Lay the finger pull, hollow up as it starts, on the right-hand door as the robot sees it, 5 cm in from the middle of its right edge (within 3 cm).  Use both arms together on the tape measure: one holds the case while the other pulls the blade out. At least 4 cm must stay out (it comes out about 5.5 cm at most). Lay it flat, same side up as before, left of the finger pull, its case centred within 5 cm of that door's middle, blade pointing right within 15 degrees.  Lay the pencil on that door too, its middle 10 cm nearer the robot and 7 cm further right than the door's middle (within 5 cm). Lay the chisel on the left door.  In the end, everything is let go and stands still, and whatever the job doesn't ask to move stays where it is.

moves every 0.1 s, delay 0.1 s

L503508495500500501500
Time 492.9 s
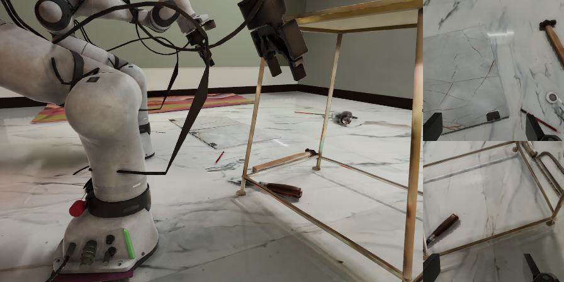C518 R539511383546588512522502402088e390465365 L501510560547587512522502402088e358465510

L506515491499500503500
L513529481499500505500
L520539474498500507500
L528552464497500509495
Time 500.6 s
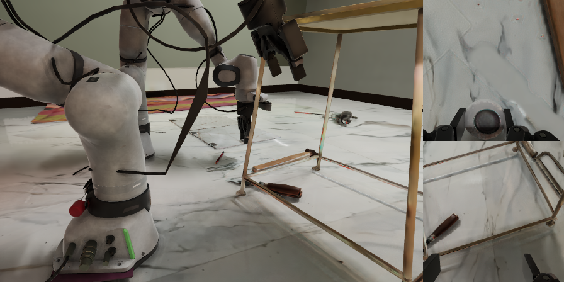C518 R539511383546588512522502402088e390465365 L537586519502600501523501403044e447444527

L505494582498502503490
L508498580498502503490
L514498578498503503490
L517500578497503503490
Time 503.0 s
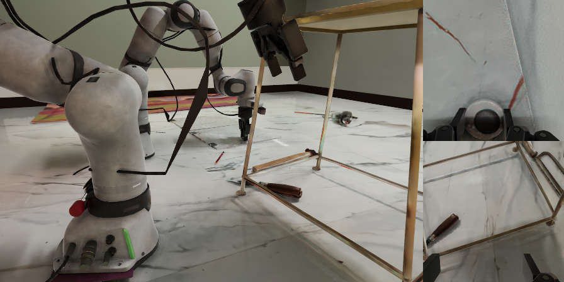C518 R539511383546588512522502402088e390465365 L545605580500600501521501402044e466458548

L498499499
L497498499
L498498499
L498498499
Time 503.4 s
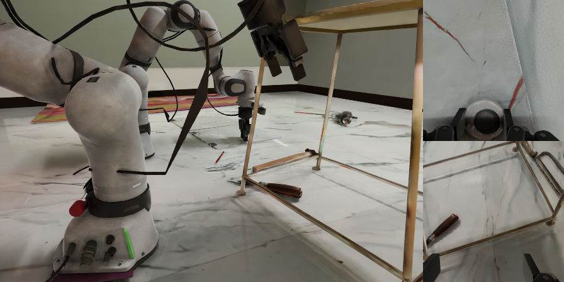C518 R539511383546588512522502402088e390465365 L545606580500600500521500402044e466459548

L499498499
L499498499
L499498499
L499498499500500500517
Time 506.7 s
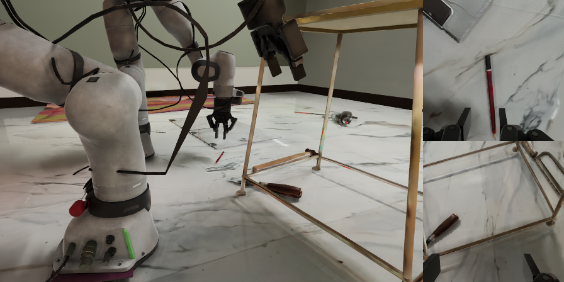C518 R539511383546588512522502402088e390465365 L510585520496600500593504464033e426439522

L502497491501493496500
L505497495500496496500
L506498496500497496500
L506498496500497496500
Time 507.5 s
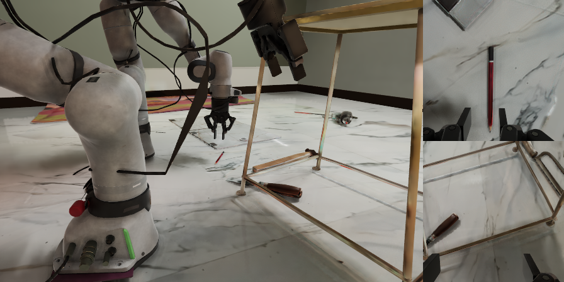C518 R539511383546588512522502402088e390465365 L509584517499600500596501471033e423438521

hold
hold
hold
hold
hold
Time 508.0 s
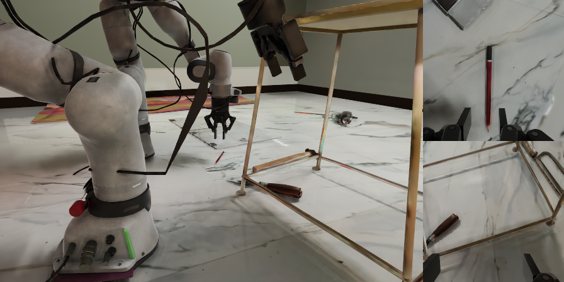C518 R539511383546588512522502402088e390465365 L509584517500600500596500471033e423438521

hold
hold
L500512500
L500523500
L500536500
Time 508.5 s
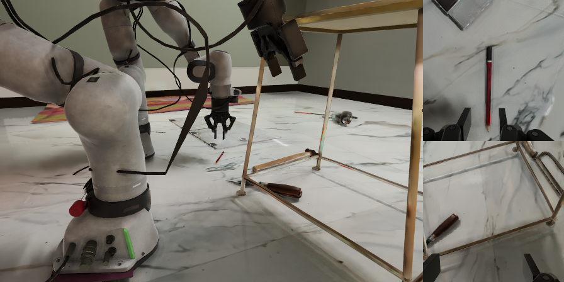C518 R539511383546588512522502402088e390465365 L509585517500600500596500472033e424439521

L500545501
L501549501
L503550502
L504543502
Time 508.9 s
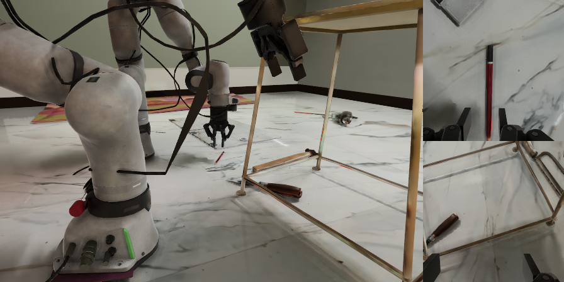C518 R539511383546588512522502402088e390465365 L508595517501600500596499471033e433440523

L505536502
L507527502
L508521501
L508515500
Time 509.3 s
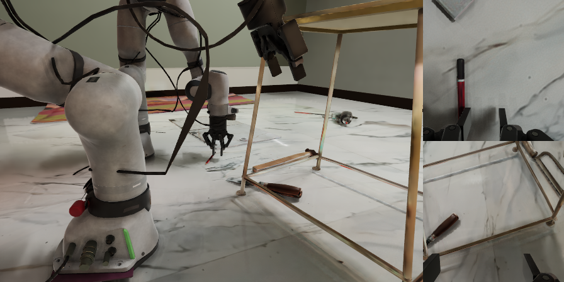C518 R539511383546588512522502402088e390465365 L507604518500600500596500472033e444443525

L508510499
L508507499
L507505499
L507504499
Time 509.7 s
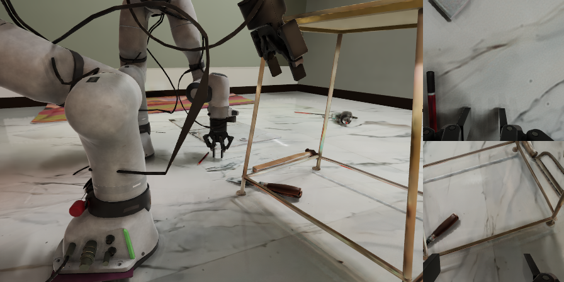C518 R539511383546588512522502402088e390465365 L508606518500600500596500472033e447444526

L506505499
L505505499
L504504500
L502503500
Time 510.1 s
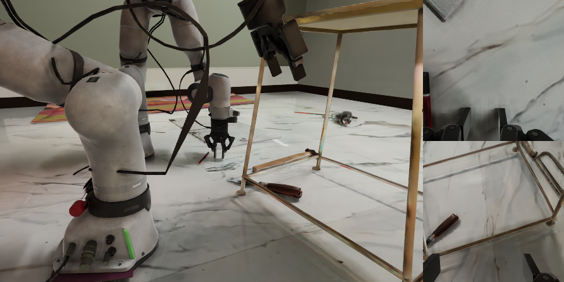C518 R539511383546588512522502402088e390465365 L509607518500600500596500471033e449445526

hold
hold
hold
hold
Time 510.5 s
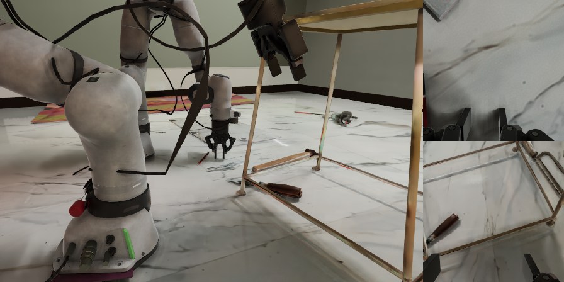C518 R539511383546588512522502402088e390465365 L510607517500600500596500471033e449445527

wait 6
L499488501
L499478501
L490459501497500501500
L480444501495501502500
L462448501489502503500
L446459503486502503500
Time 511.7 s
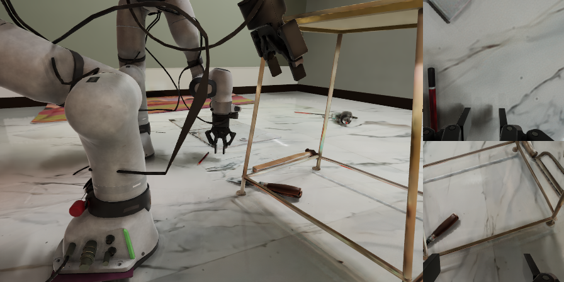C518 R539511383546588512522502402088e390465365 L509599518498600496596501473033e441442525

L445476502486502502500
L452488501488502502500
L468494497491503501500
L482495494494503500500
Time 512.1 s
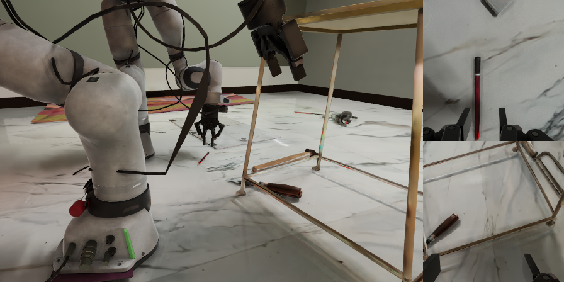C518 R539511383546588512522502402088e390465365 L496593520494599484596501474033e425439523

L491496493496502500500
L495496492497502499500
L496496492497502499500
L496496493497502499500
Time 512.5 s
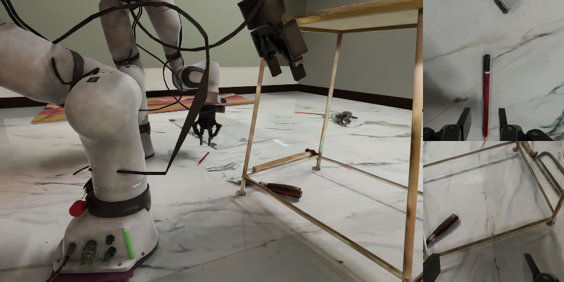C518 R539511383546588512522502402088e390465365 L493593520494598482596501473033e422438523

L496496495
L497497497
L498498499
hold
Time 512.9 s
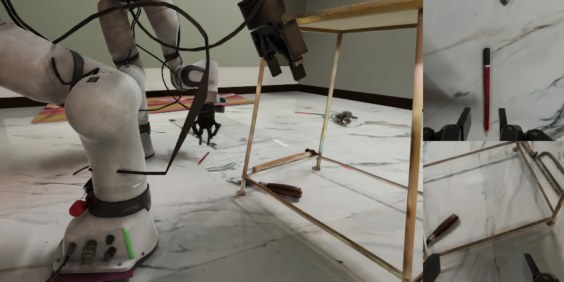C518 R539511383546588512522502402088e390465365 L492592518494598480596500471033e421438522

hold
hold
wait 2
L500511498
L500521496
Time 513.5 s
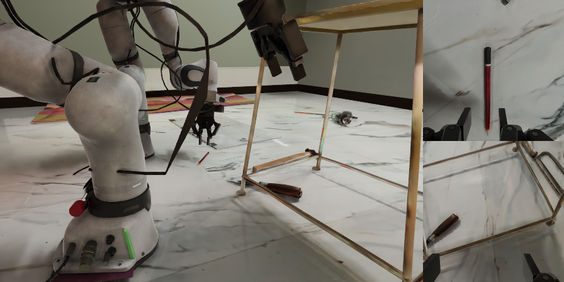C518 R539511383546588512522502402088e390465365 L492592518494598480596500471033e420438522

L499532495
L500540496
L501539498
L502535499
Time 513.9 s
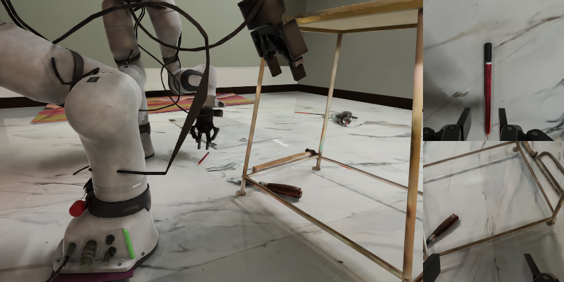C518 R539511383546588512522502402088e390465365 L491598516495598479596499471033e427439523

L504528499
L508522498
L509516498
L509511499
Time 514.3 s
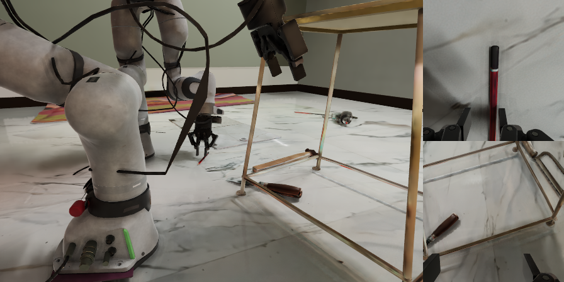C518 R539511383546588512522502402088e390465365 L489604516493598479596500471033e436441523

L509508499
L508506499
L508506499
L508506500
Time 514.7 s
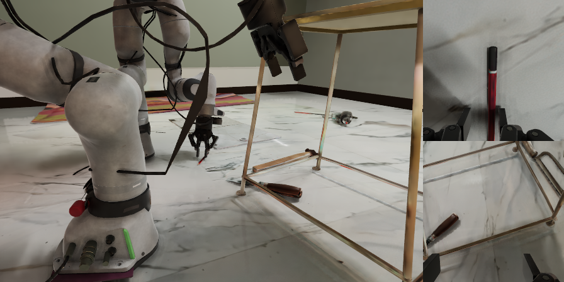C518 R539511383546588512522502402088e390465365 L490605516493598479596500471033e438441523

L506505499
L504504500
L502503500
hold
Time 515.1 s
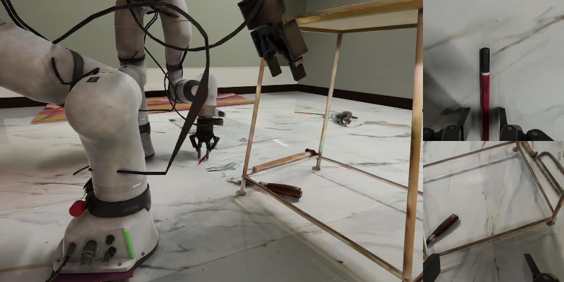C518 R539511383546588512522502402088e390465365 L491607515494598480596500471033e441442523

hold
L500498501
L500498501
L500498501
L500498501
L500498501
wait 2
